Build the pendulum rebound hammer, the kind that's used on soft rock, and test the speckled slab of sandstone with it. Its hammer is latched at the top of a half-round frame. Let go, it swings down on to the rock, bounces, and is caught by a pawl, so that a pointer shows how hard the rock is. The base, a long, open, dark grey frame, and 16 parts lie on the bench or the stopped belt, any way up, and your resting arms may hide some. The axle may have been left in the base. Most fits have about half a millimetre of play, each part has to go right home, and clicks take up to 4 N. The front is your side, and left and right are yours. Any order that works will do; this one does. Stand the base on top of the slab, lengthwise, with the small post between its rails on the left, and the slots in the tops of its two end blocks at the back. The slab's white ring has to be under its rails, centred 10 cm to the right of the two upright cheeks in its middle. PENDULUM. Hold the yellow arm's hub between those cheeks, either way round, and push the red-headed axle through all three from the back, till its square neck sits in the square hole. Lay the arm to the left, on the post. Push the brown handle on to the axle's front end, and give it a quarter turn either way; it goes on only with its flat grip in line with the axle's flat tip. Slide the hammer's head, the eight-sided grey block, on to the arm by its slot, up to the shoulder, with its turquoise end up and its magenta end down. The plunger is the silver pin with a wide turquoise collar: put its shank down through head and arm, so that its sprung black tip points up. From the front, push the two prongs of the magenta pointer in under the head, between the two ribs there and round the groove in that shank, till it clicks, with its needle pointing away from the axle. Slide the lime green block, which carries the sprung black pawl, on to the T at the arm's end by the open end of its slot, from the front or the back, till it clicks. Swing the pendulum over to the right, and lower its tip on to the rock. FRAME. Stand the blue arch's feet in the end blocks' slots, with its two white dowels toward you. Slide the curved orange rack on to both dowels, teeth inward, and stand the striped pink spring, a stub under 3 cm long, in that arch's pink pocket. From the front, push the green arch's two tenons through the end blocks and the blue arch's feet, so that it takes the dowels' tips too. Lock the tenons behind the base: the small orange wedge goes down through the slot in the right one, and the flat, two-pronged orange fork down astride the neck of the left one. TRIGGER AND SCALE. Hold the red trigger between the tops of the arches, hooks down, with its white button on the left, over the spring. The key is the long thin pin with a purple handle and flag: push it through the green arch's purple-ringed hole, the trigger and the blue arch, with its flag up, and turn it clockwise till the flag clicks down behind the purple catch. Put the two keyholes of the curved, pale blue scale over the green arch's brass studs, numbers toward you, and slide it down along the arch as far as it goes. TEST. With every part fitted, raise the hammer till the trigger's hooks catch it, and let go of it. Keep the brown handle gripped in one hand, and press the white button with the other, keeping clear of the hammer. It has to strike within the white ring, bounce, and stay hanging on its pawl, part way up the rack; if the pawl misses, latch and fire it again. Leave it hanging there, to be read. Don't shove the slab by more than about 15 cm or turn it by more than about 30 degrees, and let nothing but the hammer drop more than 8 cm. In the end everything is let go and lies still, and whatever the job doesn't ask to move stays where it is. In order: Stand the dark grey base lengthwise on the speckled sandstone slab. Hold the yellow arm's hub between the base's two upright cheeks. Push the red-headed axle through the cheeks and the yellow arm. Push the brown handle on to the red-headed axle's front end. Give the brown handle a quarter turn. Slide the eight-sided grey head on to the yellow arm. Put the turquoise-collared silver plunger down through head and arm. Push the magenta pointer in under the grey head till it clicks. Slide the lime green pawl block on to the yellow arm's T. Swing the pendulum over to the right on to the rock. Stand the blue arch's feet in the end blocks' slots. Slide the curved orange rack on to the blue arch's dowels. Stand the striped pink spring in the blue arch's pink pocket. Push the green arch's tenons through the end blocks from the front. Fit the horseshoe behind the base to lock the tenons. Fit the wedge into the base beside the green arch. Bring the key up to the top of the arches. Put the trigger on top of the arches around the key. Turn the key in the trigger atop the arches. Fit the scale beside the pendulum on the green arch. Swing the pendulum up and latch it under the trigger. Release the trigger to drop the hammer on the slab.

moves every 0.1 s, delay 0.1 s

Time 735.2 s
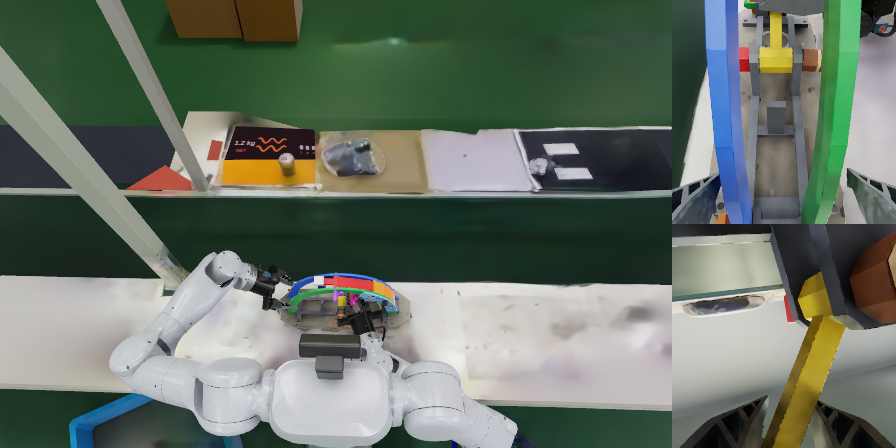C557 R504792378471513595405484474020e584762274 L459792372573568493494496400067e380731309

L488462506502499503500
L492457504501499503500
L502452504502500503460
L509451505502500503460
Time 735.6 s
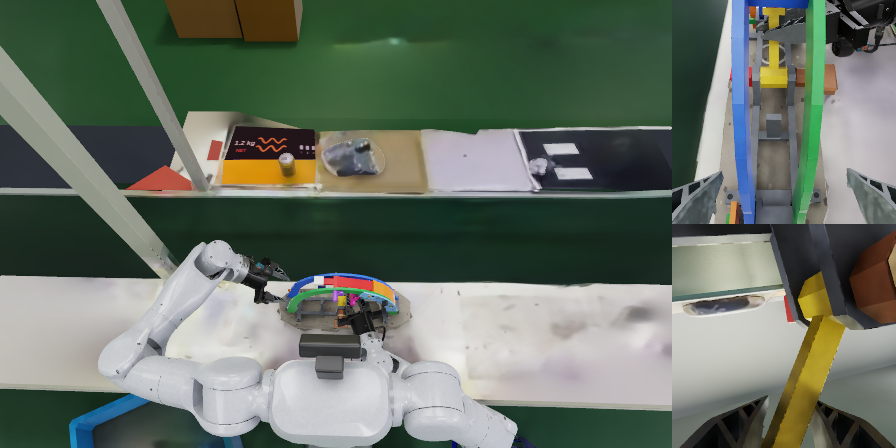C557 R504792378471513595405484474020e584762274 L456777373570571494496496400054e379726309

L519453504502500503460
L525456504502500503465
L533462502503501502477
L537467502503501502495
